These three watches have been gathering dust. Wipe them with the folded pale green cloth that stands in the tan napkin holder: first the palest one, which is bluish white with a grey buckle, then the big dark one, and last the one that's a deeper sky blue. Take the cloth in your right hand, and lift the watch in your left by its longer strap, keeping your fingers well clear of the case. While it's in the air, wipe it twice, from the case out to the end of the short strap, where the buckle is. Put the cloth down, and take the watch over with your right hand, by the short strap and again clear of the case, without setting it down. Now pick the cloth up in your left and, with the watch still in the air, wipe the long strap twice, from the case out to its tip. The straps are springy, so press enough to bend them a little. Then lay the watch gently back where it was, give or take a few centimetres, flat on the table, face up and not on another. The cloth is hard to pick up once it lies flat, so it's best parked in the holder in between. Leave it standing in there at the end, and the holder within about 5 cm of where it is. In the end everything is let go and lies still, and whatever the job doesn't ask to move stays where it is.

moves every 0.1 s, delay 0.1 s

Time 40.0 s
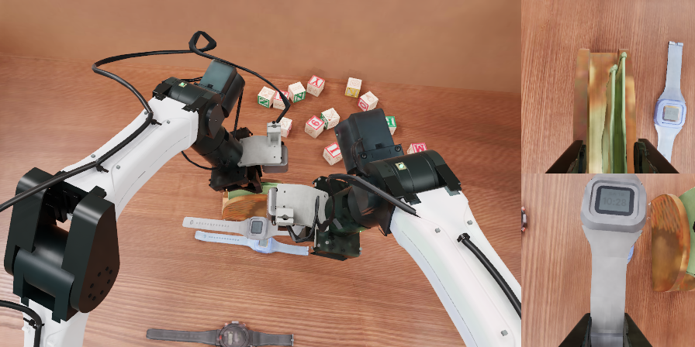C559 R518657316457589513505488599016 L503674346551586496498497400007

L496504498499500502494
L496504498
L497504498
L497504498
L498491502502500500496
L499478505505500499496
L500466505506500499496
L501453506508500499496
L502442507511500498496
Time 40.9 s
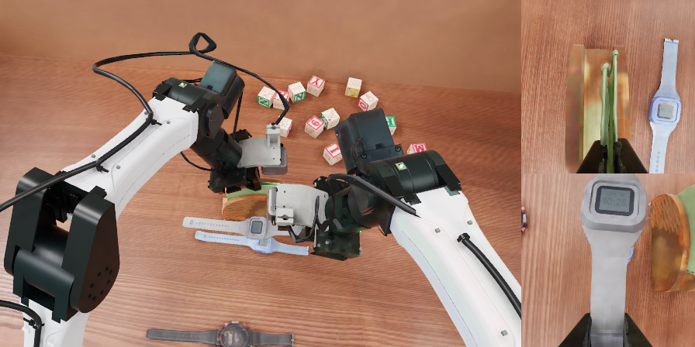C559 R518657316457589513505488599017 L502673345549587495499494400005

L506434508514500495496
L507429505515501494496
L507427502516501494496
L501430496514498493496
L494434490511495493496
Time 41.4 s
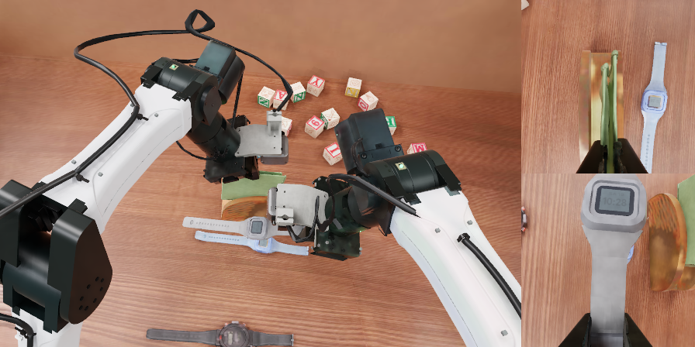C559 R518657316457589513505488599017 L501660344547588500498501400005

L485435482505489491496
L478438475500484489496
L476442472496480486496
L474444472494478484496
L479449473492478482496
